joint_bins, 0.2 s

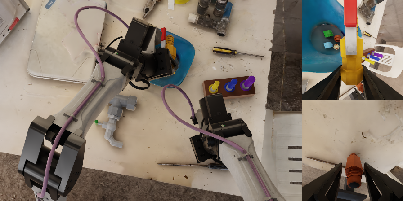R joints 21 99 58 -50 0 -5, 266 -127 53, 0 0 -100, 45 -90 0, 50. L joints -17 118 88 -32 26 -40, 452 20 113, 29 -54 -79, 19 -78 60, 40. Camera 142 12 990, 23 4 -97, 17 -99 0

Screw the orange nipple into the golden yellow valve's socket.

128 128 128 128 128 128 143 128 128 128 128 128 128 0
